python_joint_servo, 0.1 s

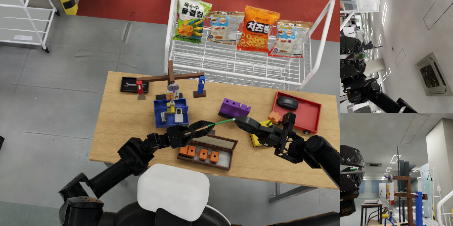R joints 82 -108 -50 -88 -141 45 66, 430 -210 300, 33 92 20, 3 20 -98, 8. L joints -19 26 -51 -95 28 -32 -24, 392 -116 314, 26 -86 43, -91 -37 -20, 7. Camera -8 16 1328, 39 2 -92, 9 -100 2
right.servo_j([1.430, -1.879, -0.879, -1.536, -2.461, 0.787, 1.145])
right.gripper.move(0.008)
left.servo_j([-0.336, 0.462, -0.885, -1.664, 0.492, -0.565, -0.426])
left.gripper.move(0.007)

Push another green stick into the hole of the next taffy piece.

right.servo_j([1.430, -1.879, -0.879, -1.539, -2.463, 0.786, 1.144])
right.gripper.move(0.022)
left.servo_j([-0.335, 0.462, -0.886, -1.664, 0.492, -0.564, -0.425])
left.gripper.move(0.000)
